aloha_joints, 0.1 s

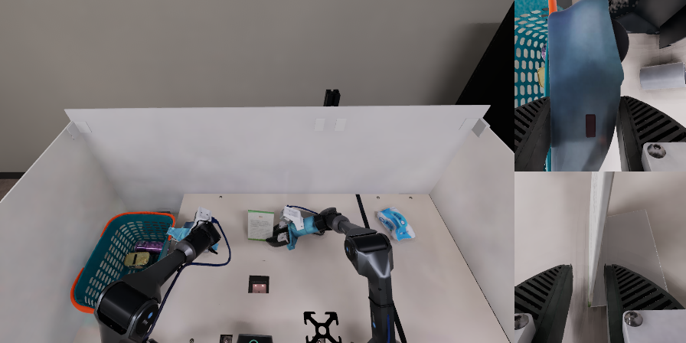R joints 9 132 -85 72 64 -110, 409 -5 169, -2 86 -51, 97 -12 -23, 23. L joints -26 91 -59 42 61 -36, 338 284 258, 38 47 -80, -5 -85 -52, 44. Camera -128 9 1074, 70 3 -71, 2 -100 -3
[-0.455, 1.580, -1.034, 0.729, 1.071, -0.620, 0.47, 0.149, 2.308, -1.483, 1.253, 1.117, -1.923, 0.25]

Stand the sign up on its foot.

[-0.185, 1.588, -1.216, 0.336, 1.081, -0.154, 0.00, 0.128, 2.285, -1.482, 1.254, 1.149, -1.918, 0.25]
